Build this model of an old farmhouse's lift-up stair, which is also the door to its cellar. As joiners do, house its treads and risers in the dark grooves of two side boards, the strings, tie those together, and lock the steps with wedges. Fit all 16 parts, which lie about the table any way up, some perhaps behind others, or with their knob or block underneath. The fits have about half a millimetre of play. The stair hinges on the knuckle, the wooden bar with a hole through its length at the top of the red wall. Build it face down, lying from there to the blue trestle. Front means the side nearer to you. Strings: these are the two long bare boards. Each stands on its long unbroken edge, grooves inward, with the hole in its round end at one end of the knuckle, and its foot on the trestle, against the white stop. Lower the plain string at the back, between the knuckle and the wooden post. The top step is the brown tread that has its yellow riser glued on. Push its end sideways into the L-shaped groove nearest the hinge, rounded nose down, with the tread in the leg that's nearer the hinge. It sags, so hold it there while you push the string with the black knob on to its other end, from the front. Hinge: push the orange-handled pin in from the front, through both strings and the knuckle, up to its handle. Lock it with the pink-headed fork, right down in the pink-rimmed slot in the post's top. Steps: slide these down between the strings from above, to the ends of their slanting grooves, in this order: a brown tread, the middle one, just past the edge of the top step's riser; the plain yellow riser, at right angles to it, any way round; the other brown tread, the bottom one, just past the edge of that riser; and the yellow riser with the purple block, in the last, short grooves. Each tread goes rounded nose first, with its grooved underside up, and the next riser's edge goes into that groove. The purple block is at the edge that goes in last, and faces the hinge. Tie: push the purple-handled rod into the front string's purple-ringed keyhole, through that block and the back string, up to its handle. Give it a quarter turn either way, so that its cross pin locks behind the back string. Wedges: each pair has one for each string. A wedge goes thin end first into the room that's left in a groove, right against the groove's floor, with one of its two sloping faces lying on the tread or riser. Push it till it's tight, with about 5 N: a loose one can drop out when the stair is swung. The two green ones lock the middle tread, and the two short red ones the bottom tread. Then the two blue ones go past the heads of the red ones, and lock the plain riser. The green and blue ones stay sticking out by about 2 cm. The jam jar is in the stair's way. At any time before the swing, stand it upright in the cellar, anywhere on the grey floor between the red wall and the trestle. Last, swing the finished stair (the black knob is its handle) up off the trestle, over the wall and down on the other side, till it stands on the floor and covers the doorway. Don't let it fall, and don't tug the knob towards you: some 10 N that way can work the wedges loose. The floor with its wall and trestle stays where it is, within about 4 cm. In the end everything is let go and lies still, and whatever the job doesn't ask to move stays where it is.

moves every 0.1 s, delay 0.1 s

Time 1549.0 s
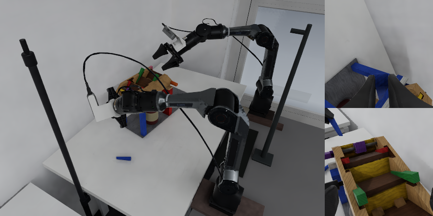C539 R496623470418545465457492590088 L455640419455563563468423555011

R497505502 L495467518497507517490
R497505502 L496464519497507519490
R497505503 L498462521497508520490
R497505503 L498466518497506518490
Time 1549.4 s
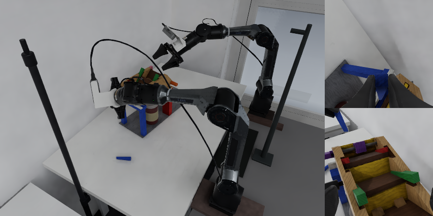C539 R496623470418545465457492590088 L456634424454559566484421560011

R497505502 L498463520497507520490
R497505502 L499460523497508521490
R497505502 L498464518498506519490
R497505502 L500465521498507520490
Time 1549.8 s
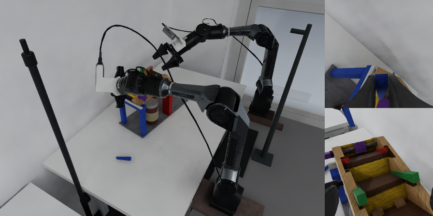C539 R496623470418545465457492590088 L458625432453554570505423563011

R497505502 L501466523498508520490
R497504502 L499470519499506518490
R498503502 L499473520498506517490
L499477520498506517490
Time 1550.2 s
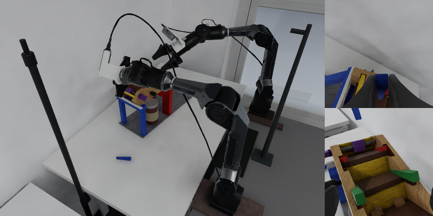C539 R496624471418546465457492590088 L461620438454551573520426564011

L499477521498507517490
L497480513499504514490
L496486511499503511490
L496491510499502509490
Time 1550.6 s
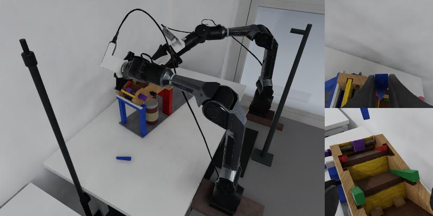C539 R496624471418546465457492590088 L462618443456549576534431564011

L496494511499503509490
L496494510499502508490
L495492508500502508490
L496490508501502508490
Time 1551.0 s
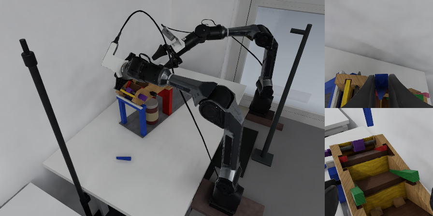C539 R496624471418546465457491590088 L462621446460551576539434564011

L496490508500502508490
L497489509501501508490
L497487507502500507490
L496486504502499507490
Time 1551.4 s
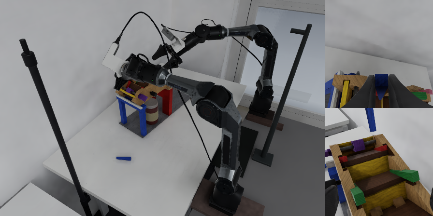C539 R496624471418546465457491590088 L463623448462551577542436564011

L494485502503498507490
L494484501503498506490
L494484501503498506490
L495484501503497506490
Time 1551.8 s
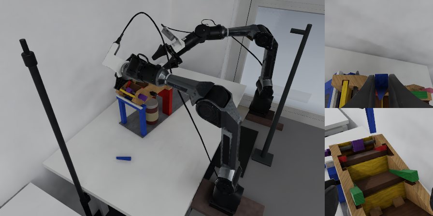C539 R496624471418546465457491590088 L463623448462552577543436564011

L495484501503497506490
L495484501503497506490
L495484501503497506490
L494484501503497506490
L494484500503497506490
L494484500503497506490
L494484500503497506490
L494484500503497506490
L494484501503497506490
L495485500503497505490
L496488500502498504490
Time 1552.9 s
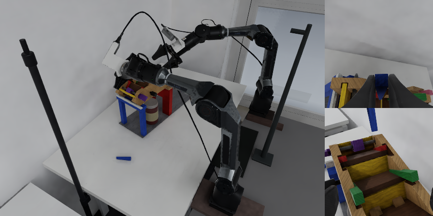C539 R496624471418546465457491590088 L462622448460550577544437564011

L498490500502498504490
L498490500502498503490
L498491500502499503490
L498491499502499503490
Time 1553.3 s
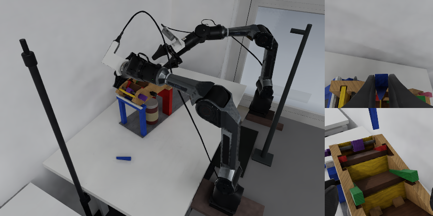C539 R496624471418546465457491590088 L462622449460550577544437564011

L498491499501499503490
L498492499501499503490
L498492499502499503490
L499492499502499502490
L498492499501499502490
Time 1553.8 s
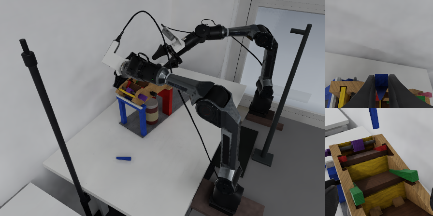C539 R496624471418546465457491590088 L462621449460549577545437564011

L498493499501498502490
L498493499502498502490
L499494499
L499494499
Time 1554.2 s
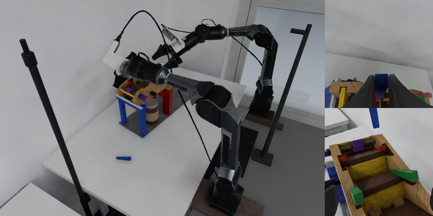C539 R496624471418546465457491590088 L461621449460549577545437564011

L499494499
L499494499
L499494499
L499494499
L500496500
L500498500
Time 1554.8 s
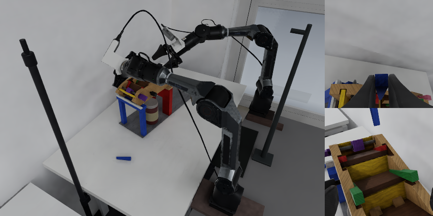C539 R496624471418546465457491590088 L461620448458548577544437564011

hold
hold
L502503504499502501490
L502506507498504502490
L502508509497504502490
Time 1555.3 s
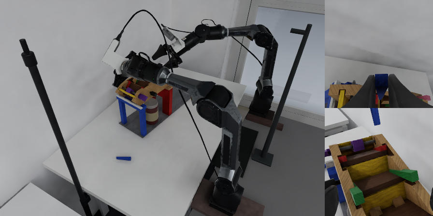C539 R496624471418546465457491590088 L461620449458547577545437563011

L502510509497504502490
L500511508497503501490
L500510507498503501490
L500511506
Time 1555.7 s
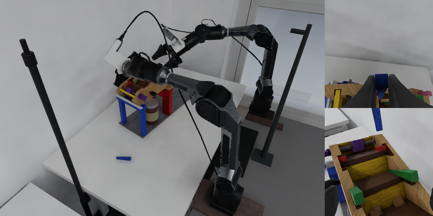C539 R496624471418546465457491590088 L463622451460548578549439563011

L501511506
L500510505
L500508504
L499506502
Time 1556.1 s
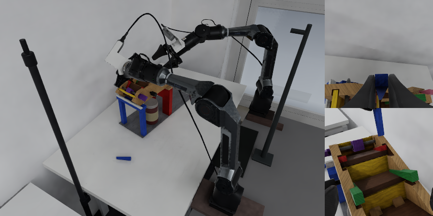C539 R496624471418546465457491590088 L463623452461548578550440562011

L499506502
L499506501
L499506501
L499506501
L499506501
L498505501
L498505501
L499505501
L499505501
L498505501
L498505501
L499505501
L499505501
L499505501
L498505501
L498505501
L499505501
L499504501
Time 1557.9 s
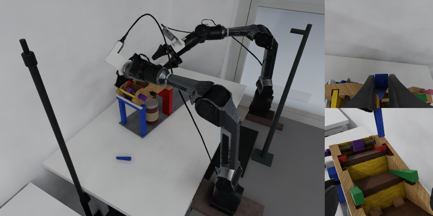C539 R496624471418546465457491590088 L463624452461548578550440562011

L499504501
L499504501
L500506502
L501508503
L501510504
L502510504
L501507503
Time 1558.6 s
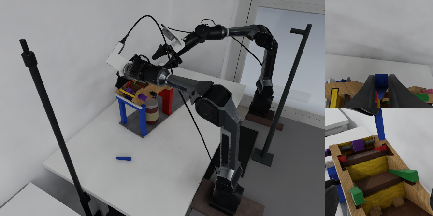C539 R496624471418546465457491590088 L464626453461548578550440562011

L500505502
L500502501
L500502501
L500503501
L500503501
L500502501
L500502501
L500503501
L500503501
L500503501
L500503501
L500503500
L500503500
L499502500
L499502500
L499502500
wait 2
L500503501499499499490
L502504502
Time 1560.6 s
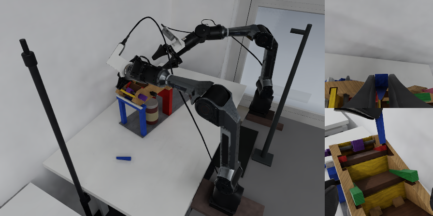C539 R496624471418546465457491590088 L464627454461549578550440562011

L503504503
L503505503
L502506502
L503506502
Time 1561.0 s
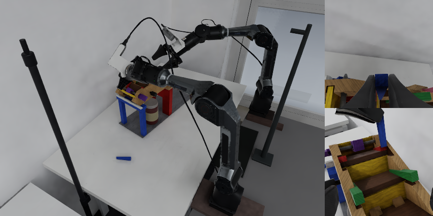C539 R496624471418546465457491590088 L465628455461549578549440563011

L502505502
L501504503
L500503504
L500504504
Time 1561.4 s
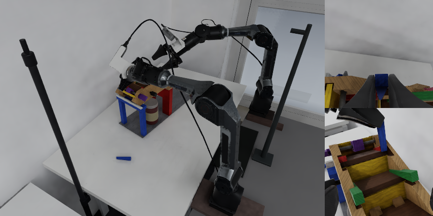C539 R496624471418546465457491590088 L465630456461549578549440563011

L501504504
L501503504
L501503502
L500504501
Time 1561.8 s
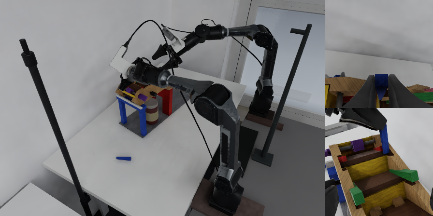C539 R496624471418546465457491590088 L465630457461549578549440563011

L499504500
L499505500
L499504501
L499504501
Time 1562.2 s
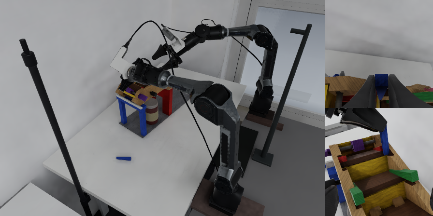C539 R496624471418546465457491590088 L466631457461549578549440563011

L500503502
L500503504
L500503504
L500504503
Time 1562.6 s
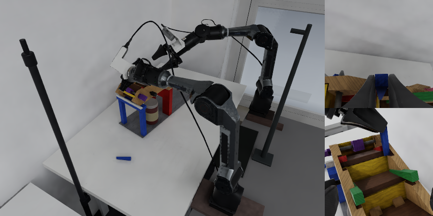C539 R496624471418546465457491590088 L466631458461549578549440563011

L498502501
L497500499
L498502500
L499504501
L499504501
L499504501
L499503501
L498503500
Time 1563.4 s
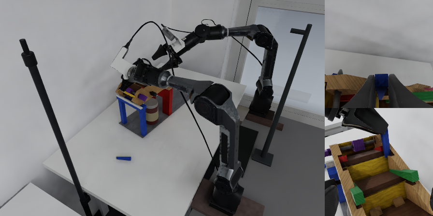C539 R496624471418546465457491590088 L466632458461549578549440563011

L499503500
L499503500
L499502500
L498502500
L498502500
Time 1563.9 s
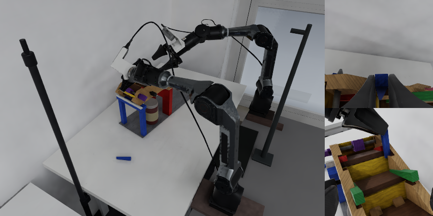C539 R496624471418546465457491590088 L466632458461549578549440563011

L498502500
L498502500
L499502500
L498502500
L498501500
L497500499
L497498499
L498500500
L499502501
L499505502
L500506504
L501509505
L502510505
L502511506
L502510506
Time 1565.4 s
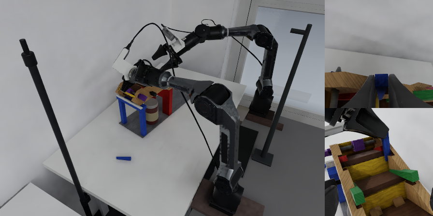C539 R496624471418546465457491590088 L467634459461549578550440563011

L501508504
L500506503
L500505503
L499505503
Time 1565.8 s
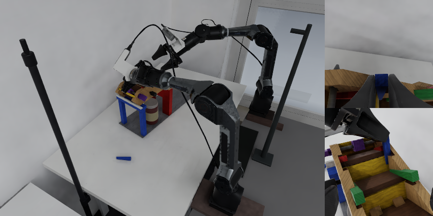C539 R496624471418546465457491590088 L467635460461549578550440563011

L500505503
L500505502
L500505503
L499505502
L499505502
L500505502
L500505503
L499505502
L499505502
L500503502
L500502501
L500502501
L500502501
L500502501
L500502501
L500502501
L500502501
L500502501
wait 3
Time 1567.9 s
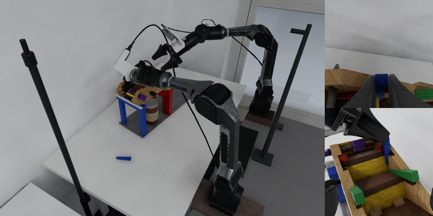C539 R496624471418546465457491590088 L467635460461549578549440563011

L500501501501500500514
L500501500501500500507
hold
L501498498
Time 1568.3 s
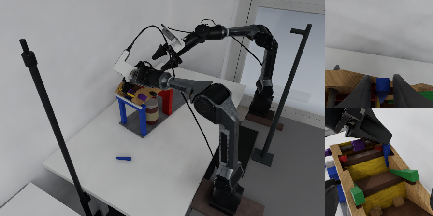C539 R496624471418546465457491590088 L467636461460549578549439563018

L502498498
L502498498
L502498498
L503496495
L505495492
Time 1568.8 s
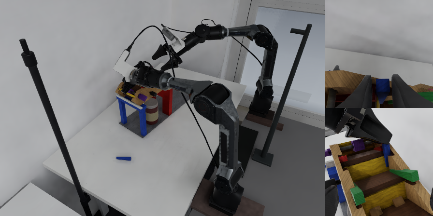C539 R496624471418546465457491590088 L467636461460549578549440563018

L506493490
L506490488
L507487487
L507487486
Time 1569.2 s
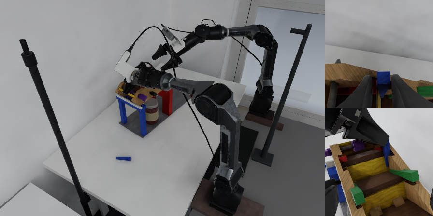C539 R496624471418546465457491590088 L468636459461549578549440563017

L506488487
L506489488
L506489488
L506489488
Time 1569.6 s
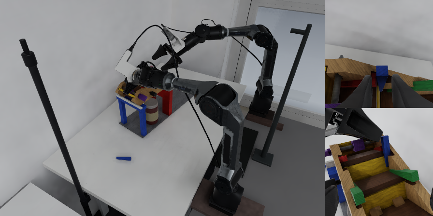C539 R496624471418546465457491590088 L470634456460549578549440563017

L505491490
L503493492
L503495494
L502495495
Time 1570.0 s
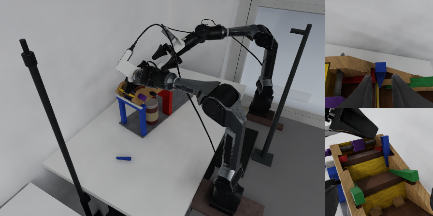C539 R496624471418546465457491590088 L470633455460549578549440563017

L502495495
L502494496
L502494496
L502494496
L502494496
L502494496
L502495496
L501496497
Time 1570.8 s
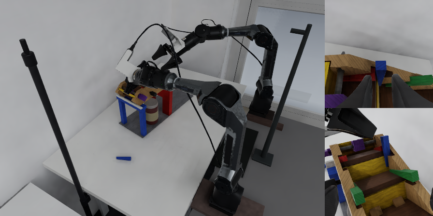C539 R496624471418546465457491590088 L471632454461549578549439563017

L500498499
hold
hold
L503496500500503498483
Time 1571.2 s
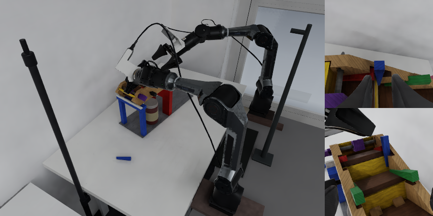C539 R496624471418546465457491590088 L471631454461549578549439562017

L506491501500506497483
L506487502500508495495
L504488504500509493500
L495498505499505491500
